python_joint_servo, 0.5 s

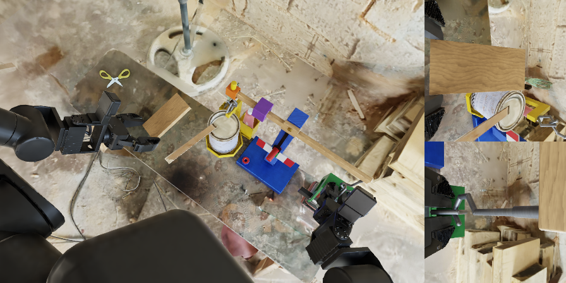R joints -7 -36 35 -109 -59 27 -47, 490 -190 187, 77 -3 -64, -4 -100 0, 12. L joints 19 94 -47 -111 80 -25 3, 319 370 192, 66 -32 -68, -28 -94 18, 72. Camera 148 18 995, 29 21 -93, 58 -81 0
right.servo_j([-0.131, -0.632, 0.605, -1.897, -1.030, 0.464, -0.826])
right.gripper.move(0.012)
left.servo_j([0.326, 1.647, -0.814, -1.945, 1.394, -0.430, 0.048])
left.gripper.move(0.072)

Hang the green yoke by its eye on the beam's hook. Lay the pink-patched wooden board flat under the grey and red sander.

right.servo_j([-0.099, -0.662, 0.594, -1.965, -1.052, 0.468, -0.861])
right.gripper.move(0.075)
left.servo_j([0.348, 1.565, -0.838, -1.942, 1.131, -0.544, 0.218])
left.gripper.move(0.031)
